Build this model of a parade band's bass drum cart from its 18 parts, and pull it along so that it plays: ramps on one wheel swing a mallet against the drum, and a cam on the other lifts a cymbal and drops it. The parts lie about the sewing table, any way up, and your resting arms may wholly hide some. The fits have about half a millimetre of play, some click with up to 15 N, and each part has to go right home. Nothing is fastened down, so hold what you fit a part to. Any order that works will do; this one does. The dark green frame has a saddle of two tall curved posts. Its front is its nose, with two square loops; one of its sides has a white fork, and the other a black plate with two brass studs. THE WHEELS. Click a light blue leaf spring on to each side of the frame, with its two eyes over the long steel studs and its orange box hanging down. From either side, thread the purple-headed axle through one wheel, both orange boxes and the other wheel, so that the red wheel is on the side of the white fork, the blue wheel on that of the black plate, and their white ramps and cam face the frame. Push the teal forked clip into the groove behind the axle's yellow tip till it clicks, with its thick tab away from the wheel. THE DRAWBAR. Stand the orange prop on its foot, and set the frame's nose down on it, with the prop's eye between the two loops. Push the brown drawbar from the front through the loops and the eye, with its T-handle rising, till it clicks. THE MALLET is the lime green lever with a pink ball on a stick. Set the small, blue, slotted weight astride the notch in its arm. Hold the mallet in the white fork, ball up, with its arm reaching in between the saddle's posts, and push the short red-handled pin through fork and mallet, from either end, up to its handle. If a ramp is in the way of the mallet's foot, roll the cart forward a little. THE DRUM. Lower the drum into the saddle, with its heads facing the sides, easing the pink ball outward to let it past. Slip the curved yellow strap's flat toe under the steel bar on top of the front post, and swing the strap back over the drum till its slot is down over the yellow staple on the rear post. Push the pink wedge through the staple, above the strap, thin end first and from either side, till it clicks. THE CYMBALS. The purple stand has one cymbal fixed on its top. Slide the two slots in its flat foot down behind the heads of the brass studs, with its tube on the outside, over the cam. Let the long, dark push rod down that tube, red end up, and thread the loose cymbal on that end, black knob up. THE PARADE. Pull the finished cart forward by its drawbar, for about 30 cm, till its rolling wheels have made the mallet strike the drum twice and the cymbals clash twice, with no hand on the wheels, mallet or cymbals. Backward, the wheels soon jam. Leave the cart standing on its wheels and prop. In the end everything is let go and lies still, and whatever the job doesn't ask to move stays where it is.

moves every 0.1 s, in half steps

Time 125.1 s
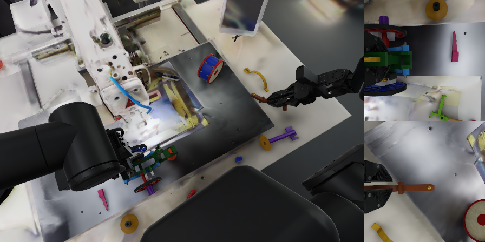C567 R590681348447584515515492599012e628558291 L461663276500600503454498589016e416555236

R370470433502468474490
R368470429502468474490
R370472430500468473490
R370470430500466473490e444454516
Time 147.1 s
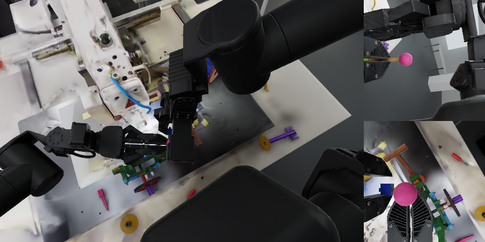C567 R495632298488599501401488501030e583533304 L497622284599514498496516401006e400583216

R511460506
R517452511
R538476531499504502500
R559506547499508502500
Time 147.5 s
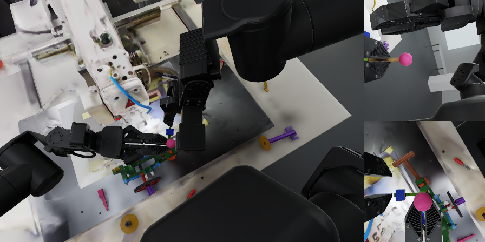C567 R499625300488599502401488501030e591534302 L497622284599514498496516401006e400583216

R584540559497510501500 L491508491502498501494
R595556565496510503500 L481516484503494499494
R600564568495512502500 L464526470506480497494
R598564567496512503500 L453534460509468496494
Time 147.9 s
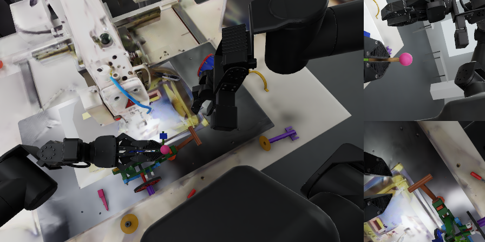C567 R519636316487599502401487508030e611549302 L492626280599513509506522403006e399585206

R594562567496512503500 L447536454513456493494
R588560561495512502500 L452534455516450490494
R564544547497510501500 L459546458514456491494
R544530532497506501500 L467558465508466493494e514534430
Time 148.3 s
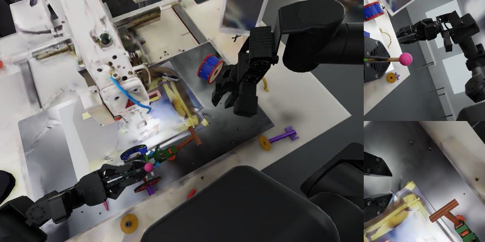C567 R535647327486599501402486515030e624563298 L482633273591505541537532413006e398591184

R519512515 L479566476503480495494
R508504506 L485568485499490497494
L497550494
L502532496
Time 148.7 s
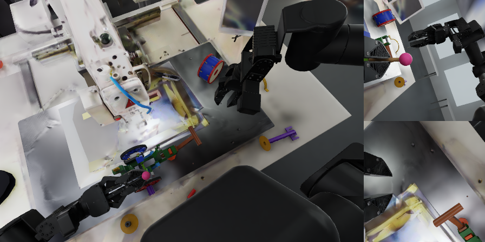C567 R536648328486599501402486515030e625565298 L479644270588504547544532416006e399595183

L504514497
L503506499
hold
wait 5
L499504497
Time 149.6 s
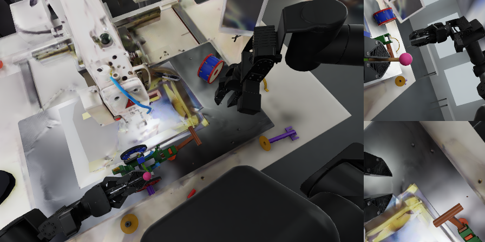C567 R536648328486599501402486515030e625566298 L480645270588504547544532416006e399596184

L499506497502500496494
L500510496
L500512496499502497494
L499508497
